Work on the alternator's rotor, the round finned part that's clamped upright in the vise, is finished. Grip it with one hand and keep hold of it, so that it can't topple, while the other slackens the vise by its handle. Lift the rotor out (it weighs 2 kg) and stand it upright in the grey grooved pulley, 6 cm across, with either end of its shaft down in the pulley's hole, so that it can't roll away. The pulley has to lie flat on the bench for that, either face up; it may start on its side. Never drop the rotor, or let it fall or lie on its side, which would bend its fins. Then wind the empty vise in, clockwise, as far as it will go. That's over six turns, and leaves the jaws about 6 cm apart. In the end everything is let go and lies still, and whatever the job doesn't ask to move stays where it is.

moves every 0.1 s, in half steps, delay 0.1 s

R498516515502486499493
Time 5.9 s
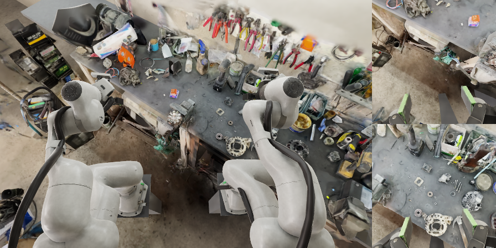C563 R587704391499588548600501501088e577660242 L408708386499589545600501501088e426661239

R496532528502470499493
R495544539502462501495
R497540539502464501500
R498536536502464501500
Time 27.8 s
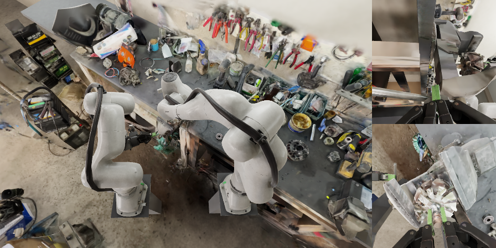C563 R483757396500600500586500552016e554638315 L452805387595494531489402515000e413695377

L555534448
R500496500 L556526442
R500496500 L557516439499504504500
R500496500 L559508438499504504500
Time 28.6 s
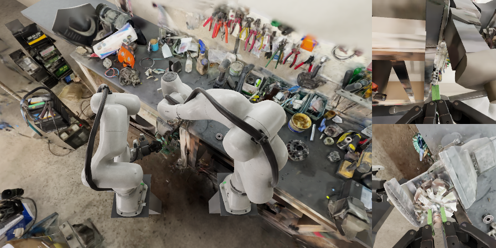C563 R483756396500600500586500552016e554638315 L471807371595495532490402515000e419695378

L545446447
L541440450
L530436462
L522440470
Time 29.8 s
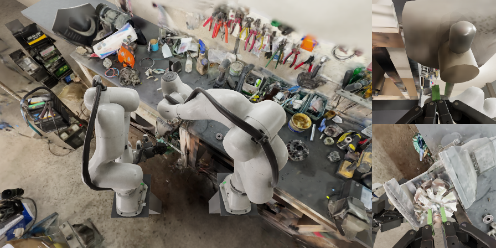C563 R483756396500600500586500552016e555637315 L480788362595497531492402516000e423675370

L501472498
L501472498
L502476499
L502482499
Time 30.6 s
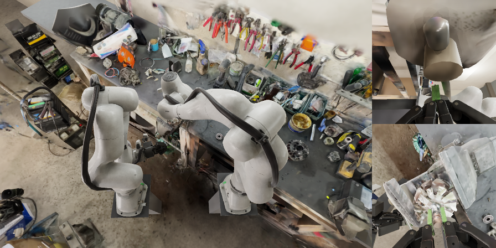C563 R483756396500600500586500552016e555637315 L480785362595497530492402516000e423672368

L501488502
L501492502
L500496500
hold
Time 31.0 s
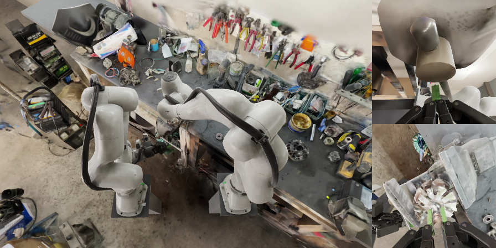C563 R483756396500600500586500552016e555637315 L480784362595496530490402516000e423671368

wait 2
R499494498
R499488498
R499476498
R500468500
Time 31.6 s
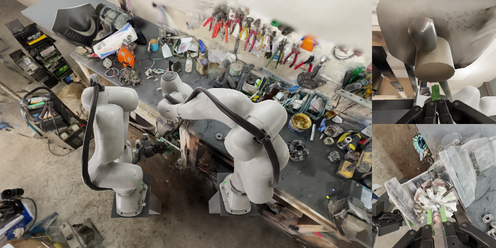C563 R483754396500600500586500552016e557637316 L480784362595495530490402516000e423671368

R500454500
R500444500
R499434498
R498428499
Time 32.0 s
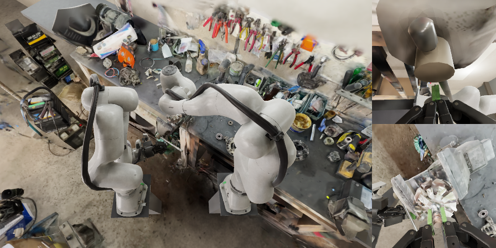C563 R483743396500600500586500552016e564636317 L480784362595495530490402516000e423671368

R498450499
R500450500
R504448499
R518436505 L482508495
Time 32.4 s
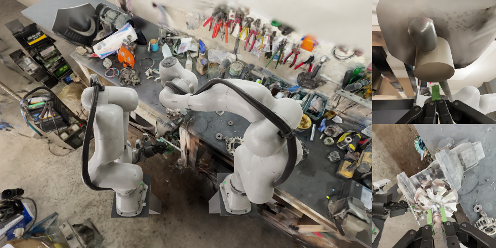C563 R484732396501600500586499551016e571636318 L480784362595495530490402516000e422672368

R531438512 L465516488
R549464519 L455514482
R554480519 L458510479
R554492519 L473490487
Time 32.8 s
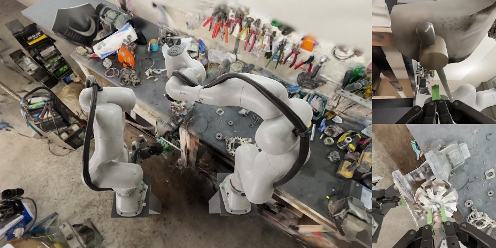C563 R494723401501600500586500551016e580636319 L473784359595493531488402515000e418672368

R554498521 L479472500
R554502521500496500490 L486460510
R554502521502492499490 L489460512498502507500
R555502523504484499490 L509480516497502505500
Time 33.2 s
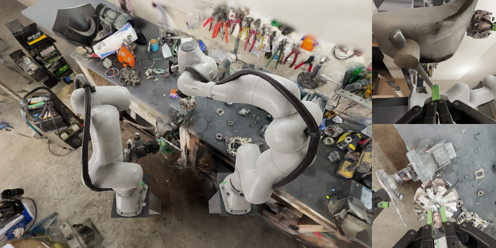C563 R507723406501600500585499553016e588637319 L469774361595493531488402514000e417665362

R555506523506478498490 L527496521497502505500
R553512522506476498490 L541510519497502505500
R549516523508476498490 L543510512497502505500
R549518523508476498490 L523510506498500507500
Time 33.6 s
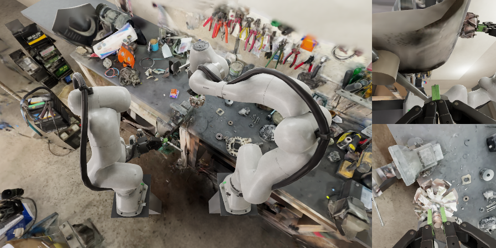C563 R520726411503600504576495565016e595638318 L476771365595493530488402515000e419659357

R549520523508476498490 L506514500498500507500
R549522523506474498490 L498514501
R547522524506474498490 L498514501
R547522525508476498490 L500514500
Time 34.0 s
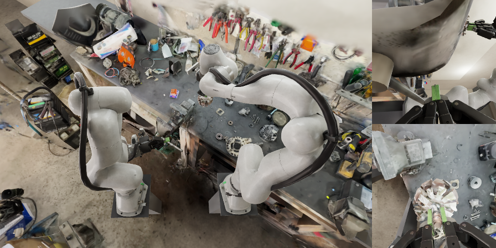C563 R533731416504600508564492577016e601640317 L477771365595493530489402514000e420657356

R547520525508476498490 L500514500
R549522523508474498490 L500508500
R547520524508474498490 L500506500
R547520525508476498490 L502504499
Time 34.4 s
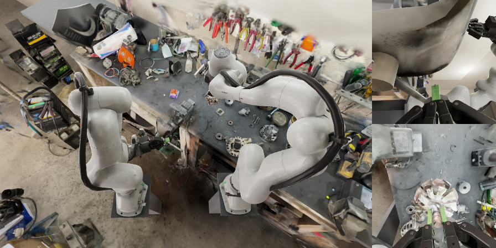C563 R545736422504599513550487586016e606642316 L476772365595495530490402515000e421657356

R547520525508476498490
R545520526508474498490
R545520526508474500490
R545520526508474498490
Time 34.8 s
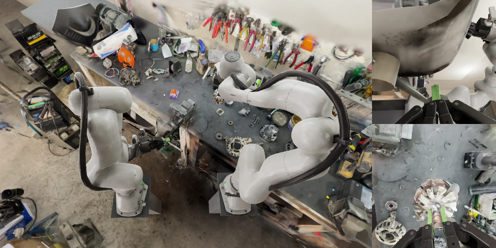C563 R557742427504598517535483592016e611644315 L477773365595496530491402515000e421657356

R546518528508474498490
R544518529508474498490
R544516529508474500490
R544518529510476497490
